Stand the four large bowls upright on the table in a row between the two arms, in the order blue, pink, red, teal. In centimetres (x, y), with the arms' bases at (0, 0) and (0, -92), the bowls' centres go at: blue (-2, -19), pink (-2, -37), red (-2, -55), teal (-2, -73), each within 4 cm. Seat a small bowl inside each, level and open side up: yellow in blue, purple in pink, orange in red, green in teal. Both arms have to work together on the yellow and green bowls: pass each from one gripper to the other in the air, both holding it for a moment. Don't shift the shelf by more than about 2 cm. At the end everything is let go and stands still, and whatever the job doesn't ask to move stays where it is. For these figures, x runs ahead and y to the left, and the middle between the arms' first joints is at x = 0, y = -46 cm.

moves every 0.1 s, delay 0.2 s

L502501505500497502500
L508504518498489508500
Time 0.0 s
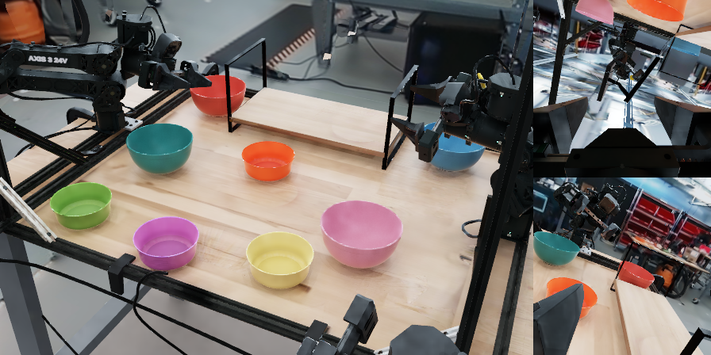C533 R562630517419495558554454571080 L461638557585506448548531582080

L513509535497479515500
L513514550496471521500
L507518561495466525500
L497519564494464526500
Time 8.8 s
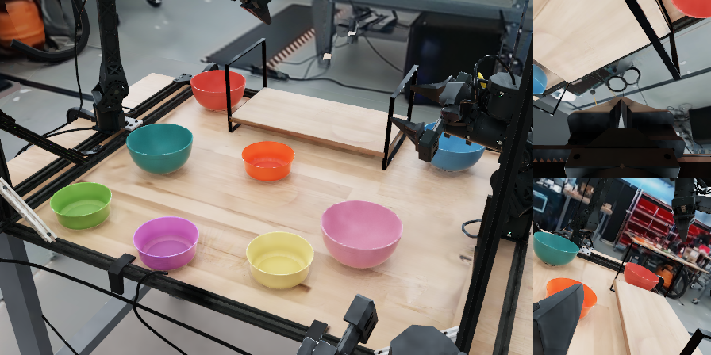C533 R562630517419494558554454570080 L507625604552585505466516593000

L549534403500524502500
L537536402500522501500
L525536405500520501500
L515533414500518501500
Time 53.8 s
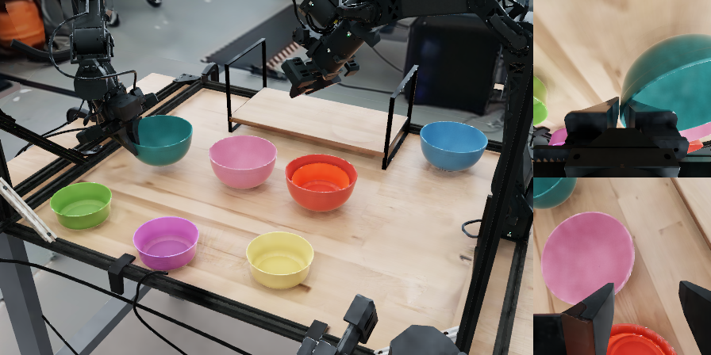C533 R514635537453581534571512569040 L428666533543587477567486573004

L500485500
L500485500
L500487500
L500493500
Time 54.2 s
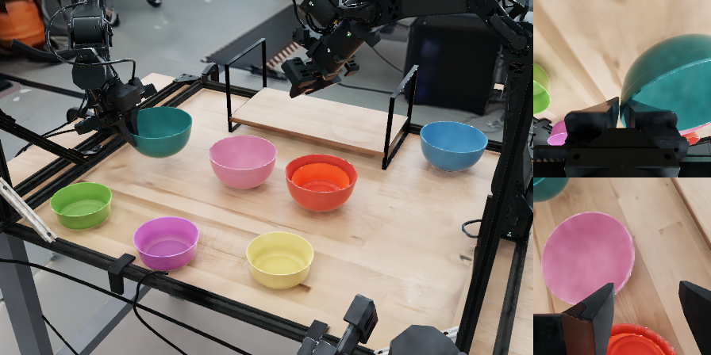C533 R514635537453581534571512569040 L428661533543587477566486573004

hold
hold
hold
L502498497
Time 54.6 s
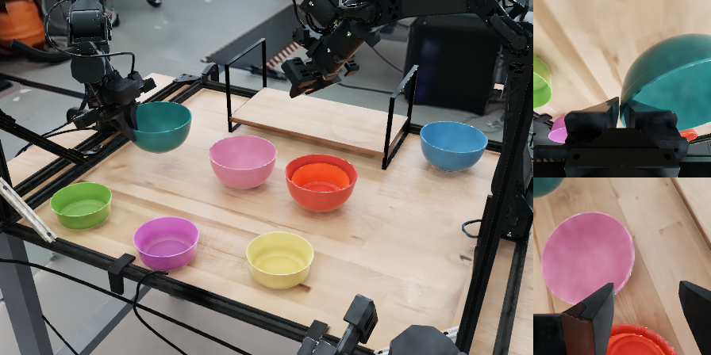C533 R514635537453581534571512569040 L428659533543587477566486573004

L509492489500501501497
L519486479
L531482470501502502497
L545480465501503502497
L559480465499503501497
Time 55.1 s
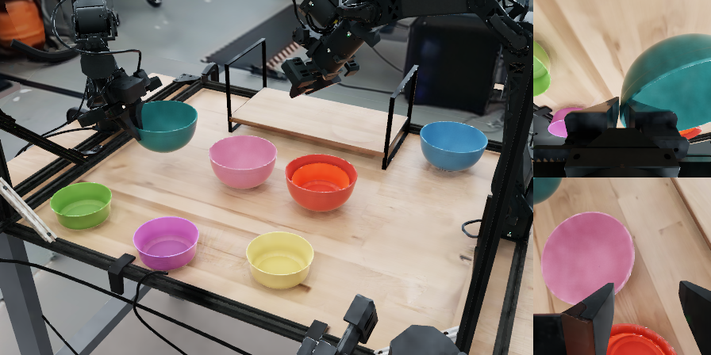C533 R514635537453581534571512569040 L435654525541588477567487573004

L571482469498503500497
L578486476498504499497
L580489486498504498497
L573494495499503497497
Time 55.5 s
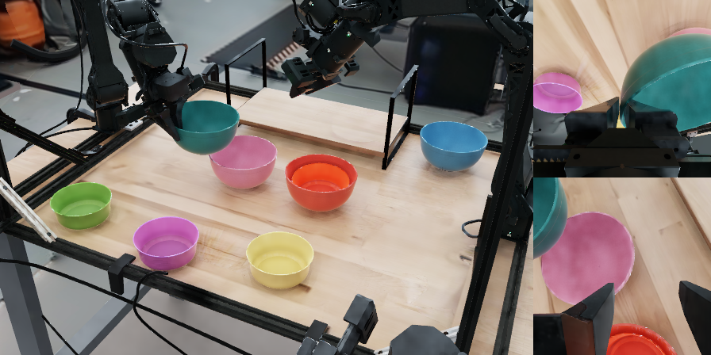C533 R514635537453581534571512569040 L462647513539588473571490570004

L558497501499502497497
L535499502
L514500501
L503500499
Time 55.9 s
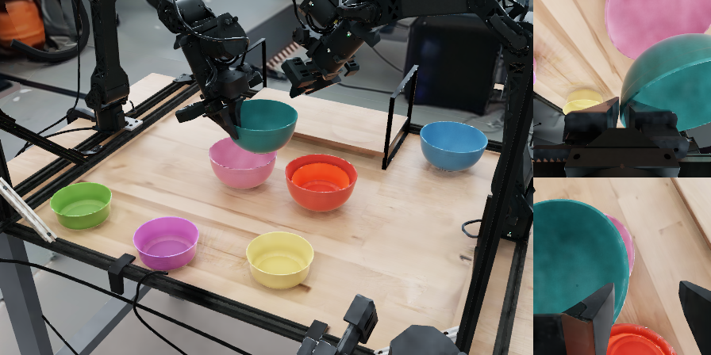C533 R514635537453581534571512569040 L486646512541586471573489568004

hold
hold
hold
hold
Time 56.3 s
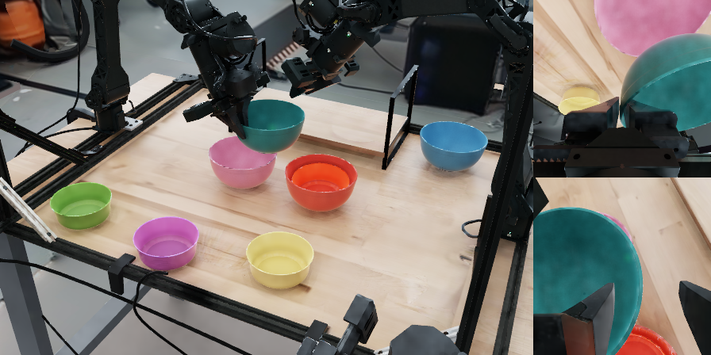C533 R514635537453581534571512569040 L486646512540587470573489568004

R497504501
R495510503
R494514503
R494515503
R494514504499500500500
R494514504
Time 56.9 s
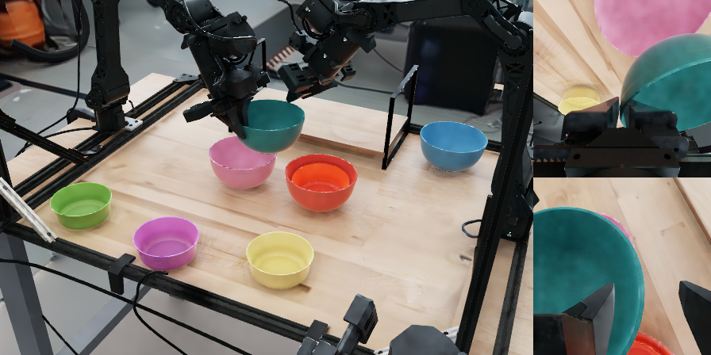C533 R512639538453581534571512569040 L486646512540587470573489568004

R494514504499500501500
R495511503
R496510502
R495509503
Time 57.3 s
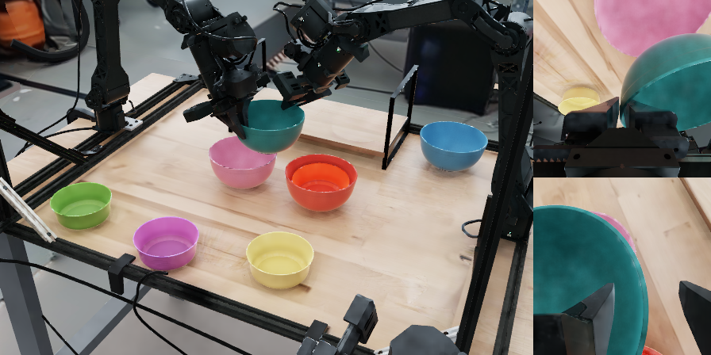C533 R510644540452581534571514569040 L486646512540587470573489568004

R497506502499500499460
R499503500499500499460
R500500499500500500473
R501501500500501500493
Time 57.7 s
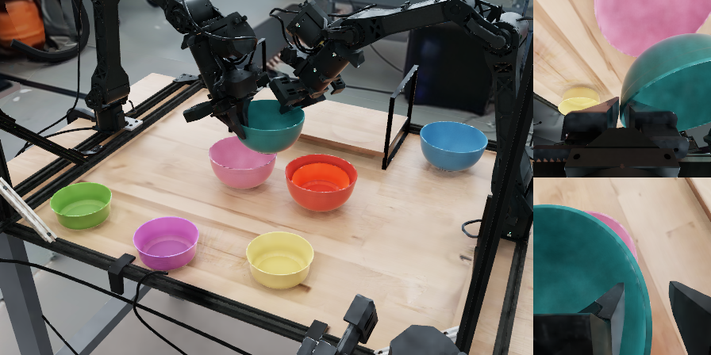C533 R508646540452581533571514569018 L487646512540587470573489568004

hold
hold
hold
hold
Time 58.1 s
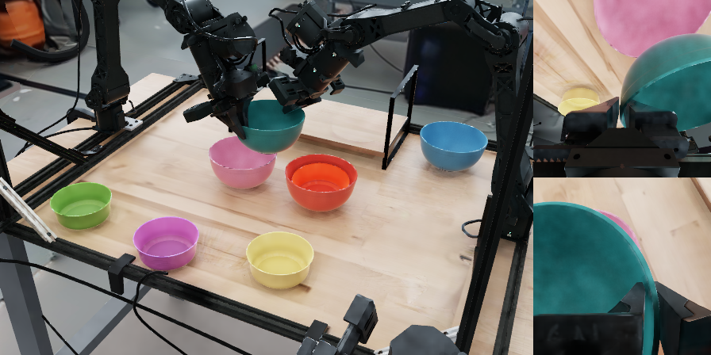C533 R508646539452581532570514570005 L486646512540587471573489568004

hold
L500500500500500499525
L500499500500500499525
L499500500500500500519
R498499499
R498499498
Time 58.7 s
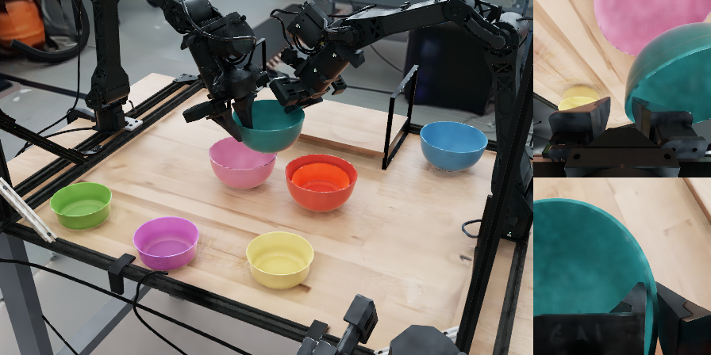C533 R509647541453582534572513568003 L486646512541586470573489567028

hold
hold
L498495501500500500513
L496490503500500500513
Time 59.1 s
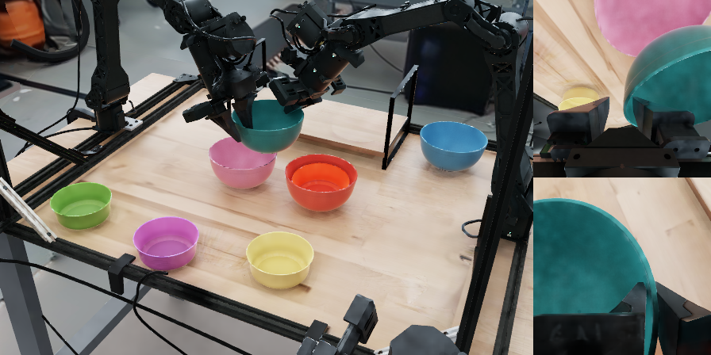C533 R508646540453582533572514568003 L486646512541586470573489567028

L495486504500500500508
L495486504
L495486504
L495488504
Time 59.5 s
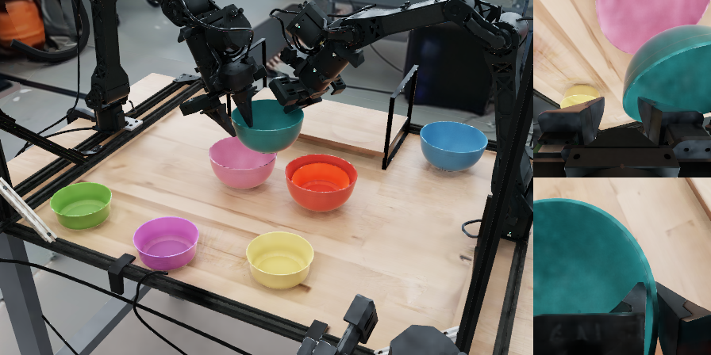C533 R508646540453581533572514568003 L485641513540587470573489567040

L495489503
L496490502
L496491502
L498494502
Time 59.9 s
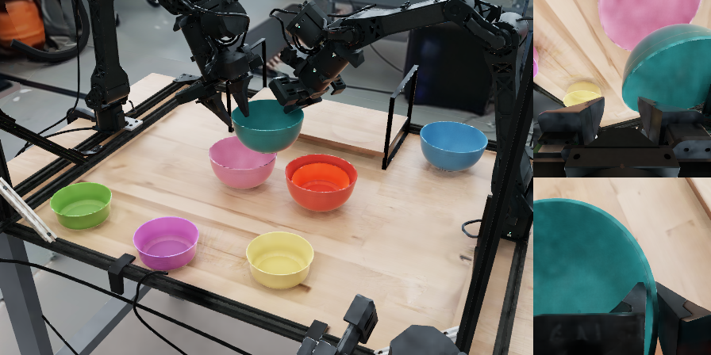C533 R508646540453582533572514568003 L483637514540587470573489567040

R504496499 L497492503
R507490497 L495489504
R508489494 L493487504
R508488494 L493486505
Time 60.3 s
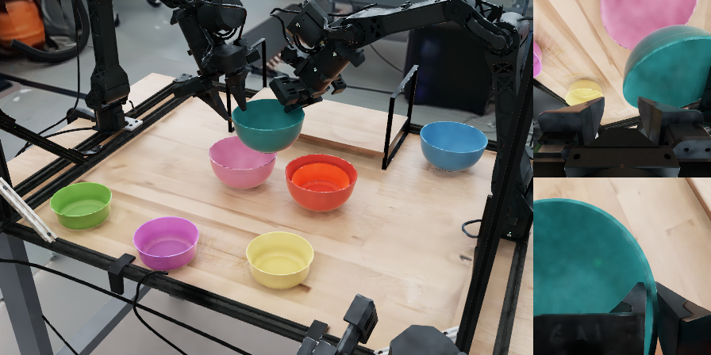C533 R509645540453581533572514568003 L481634515540587470573489567040

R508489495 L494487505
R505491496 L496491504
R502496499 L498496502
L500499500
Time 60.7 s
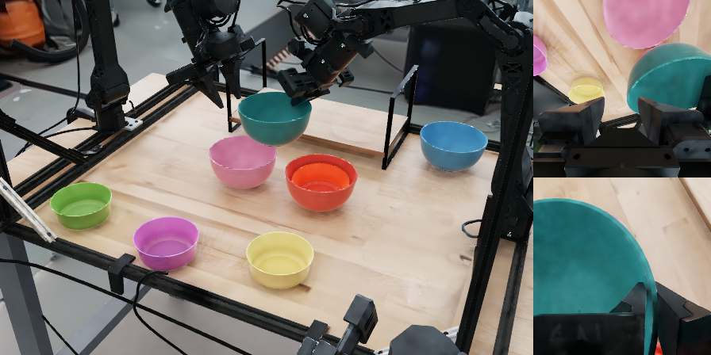C533 R512640538453582533572514568003 L479629517541586470573489567040

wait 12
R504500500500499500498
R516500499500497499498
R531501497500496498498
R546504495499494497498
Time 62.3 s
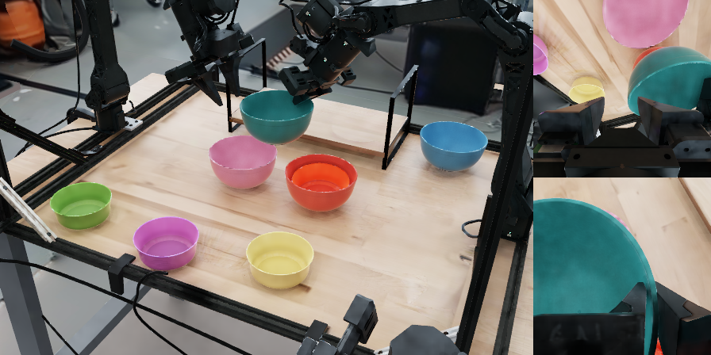C533 R515640537452582532571514569003 L479629517541586470573489567040

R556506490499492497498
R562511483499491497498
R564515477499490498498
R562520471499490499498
